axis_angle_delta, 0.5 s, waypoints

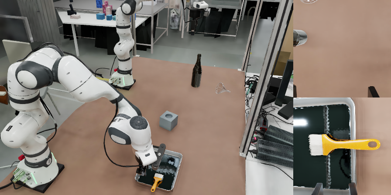R 512 -397 109, 1 18 -98, -1 -98 -18, 38. L 547 508 526, 4 -3 -100, 4 -100 3, 87. Camera 773 -1108 1018, -28 79 -54, 94 34 0

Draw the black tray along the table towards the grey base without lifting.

right position: 0.5 -1.5 -8.6; rotation: -0.56 0.69 0.46 0.5; gripper: 3.7
